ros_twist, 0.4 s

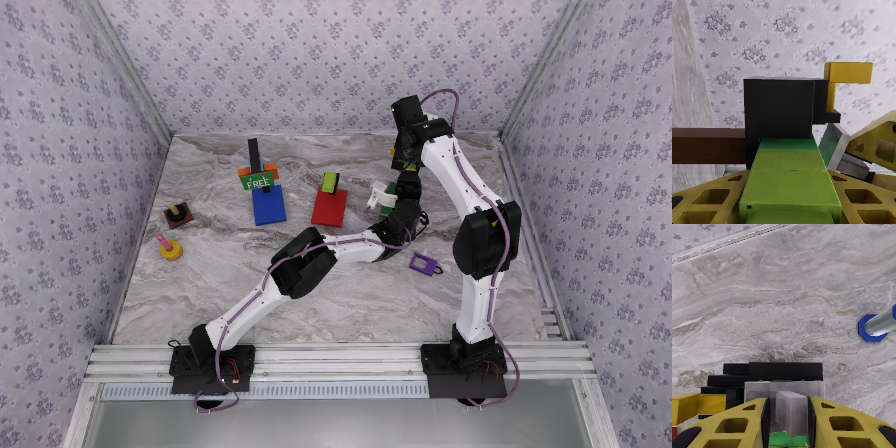R 486 -209 200, 55 -20 -81, -34 -94 0, 17. L 457 -195 153, 99 -14 4, -4 3 100, 31. Camera -169 -1 957, 50 0 -86, 0 -100 -1

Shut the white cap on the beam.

right_twist: {linear: {x: 0.005, y: 0.014, z: -0.016}, angular: {x: 0.00, y: 0.00, z: 0.00}}
right_gripper: {position: 0.017}
left_twist: {linear: {x: 0.000, y: 0.000, z: -0.001}, angular: {x: 0.00, y: 0.00, z: 0.00}}
left_gripper: {position: 0.020}
